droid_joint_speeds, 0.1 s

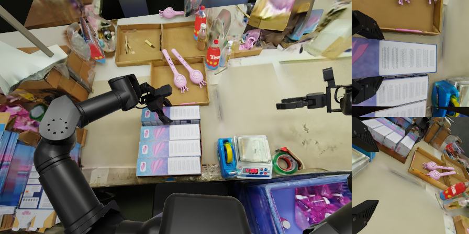R joints -69 -65 62 -60 -51 56 79, 514 -394 185, 16 76 -63, 50 -61 -61, 107. L joints 69 142 48 -86 65 21 -48, 485 123 107, -7 -42 -90, -99 -6 11, 81. Camera 162 18 909, 36 9 -93, 4 -100 -8

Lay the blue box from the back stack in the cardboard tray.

[0.00, 0.00, 0.00, 0.00, 0.00, 0.00, 0.00, 0.00, 0.12, -0.04, 0.00, 0.08, -0.08, -0.20, -0.01, 0.40]
